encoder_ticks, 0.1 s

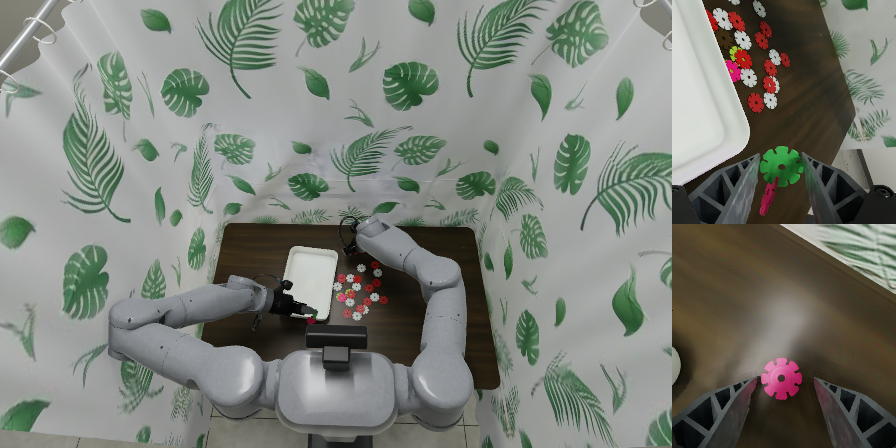R joints -19 -75 -17 -50 95 41 -6, 561 -47 26, 30 18 -94, 55 -84 1, 41. L joints 10 -21 36 -107 -104 22 -25, 275 92 116, 1 -81 -58, -38 -54 75, 31. Camera -122 -12 1320, 52 3 -85, 3 -100 -1
1833,1198,1852,1476,3134,2512,1980,41,2167,1808,2455,826,862,2300,1764,31

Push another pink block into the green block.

1825,1189,1844,1493,3125,2508,1999,40,2167,1808,2455,826,862,2300,1764,24
